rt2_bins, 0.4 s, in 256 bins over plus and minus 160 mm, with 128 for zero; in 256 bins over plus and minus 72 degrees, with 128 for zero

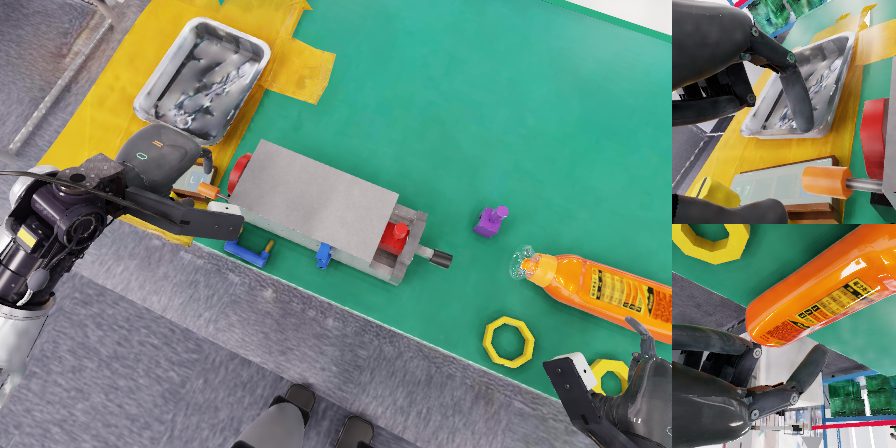R 378 -272 110, 55 28 -79, 82 -35 45, 98, tips 44 67 148, 60 164 151, 32 95 72, 10 104 72, -13 111 70. L 326 379 130, 8 0 -100, -100 -5 -8, 45, tips 43 -121 118, 45 -138 151, 18 -97 70, -3 -104 71, -18 -108 68. Camera 203 77 759, 25 12 -96, 45 -89 0

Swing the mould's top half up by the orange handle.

0 128 128 128 128 128 128 0 128 128 128 128 128 128 128 128 128 128 128 128 128 128 128 130 128 101 128 129 128 138 128 128 128 128 128 128 128 128 128 128 128 128 128 128 128
